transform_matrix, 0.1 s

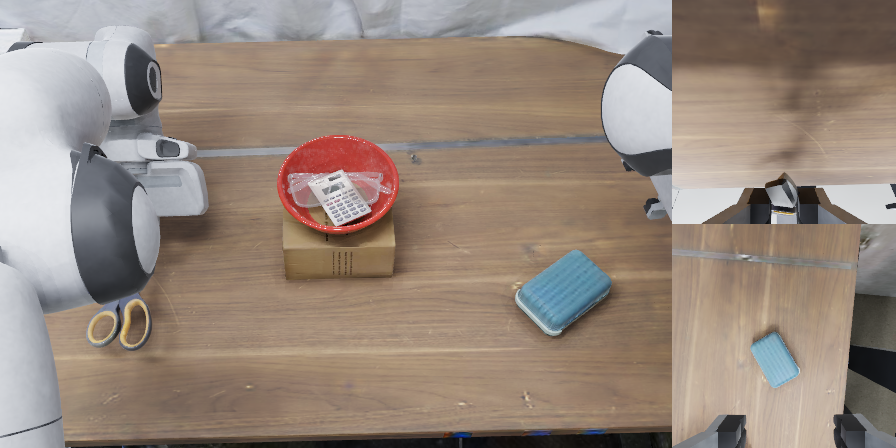R 457 -297 295, 0 0 -100, -100 -8 0, 50. L 560 297 62, -78 -1 -62, -1 -100 2, 14. Camera 11 43 874, 57 -2 -82, -4 -100 0
right matrix: 0.084 -0.996 0.001 0.457 -0.996 -0.084 0.000 -0.297 0.000 -0.001 -1.000 0.295; gripper: 0.050
left matrix: 0.620 -0.009 -0.784 0.560 -0.025 -1.000 -0.008 0.297 -0.784 0.024 -0.620 0.062; gripper: 0.014

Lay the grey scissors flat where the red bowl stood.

right matrix: 0.084 -0.996 0.001 0.457 -0.996 -0.084 0.001 -0.297 0.000 -0.001 -1.000 0.295
left matrix: 0.613 -0.035 -0.789 0.563 -0.020 -0.999 0.029 0.305 -0.790 -0.002 -0.614 0.046; gripper: 0.000
